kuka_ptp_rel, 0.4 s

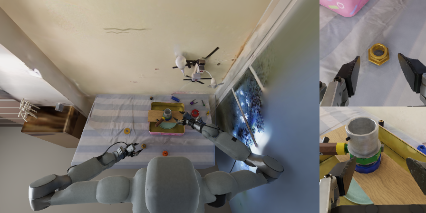R joints -23 21 -34 116 65 -17 -1, 496 -91 175, 59 61 -53, 72 -70 0, 71. L joints -20 3 108 -123 -44 -3 7, 275 201 49, 41 -58 -71, -82 -57 -1, 51. Camera 36 25 1293, 43 1 -90, 0 -100 -1

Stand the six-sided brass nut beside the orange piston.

R: GRIP(71.5)
L: PTP_REL {A1 2.29, A2 -10.03, A3 1.61, A4 3.12, A5 -3.86, A6 -2.73, A7 -7.55}
L: GRIP(51.3)
